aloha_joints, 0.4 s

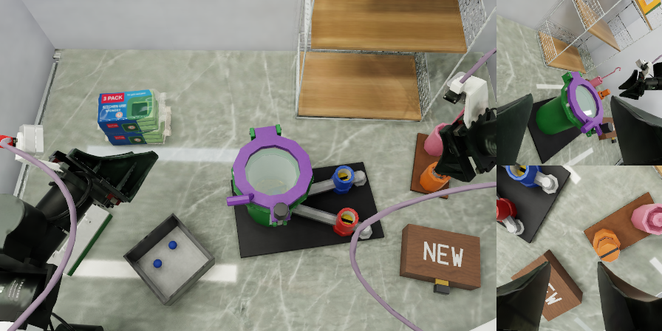R joints -16 99 91 -66 -33 -54, 359 -334 182, 37 46 -81, 70 -71 -8, 52. L joints -2 41 35 5 27 -46, 282 201 304, 89 -46 -1, -32 -62 72, 85. Camera 6 -4 869, 43 5 -90, 5 -100 -3
[-0.042, 0.710, 0.616, 0.084, 0.467, -0.799, 1.00, -0.277, 1.726, 1.586, -1.155, -0.572, -0.940, 0.61]

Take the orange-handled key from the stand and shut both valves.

[-0.042, 0.710, 0.616, 0.084, 0.467, -0.799, 1.00, -0.232, 1.984, 1.927, -1.447, -0.382, -1.326, 0.61]
